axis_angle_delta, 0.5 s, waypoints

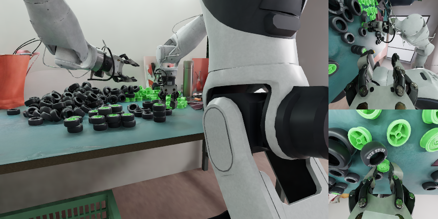R 408 34 21, 0 0 -100, -9 -100 0, 32. L 324 220 195, 28 -91 -30, 9 -29 95, 46. Camera -503 471 248, 89 -40 -23, -41 -91 0

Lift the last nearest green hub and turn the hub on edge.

right position: -1.0 -0.2 7.0; rotation: 0.53 -0.59 0.60 13.2; gripper: 1.8
left position: 0.0 0.0 0.0; gripper: 4.5
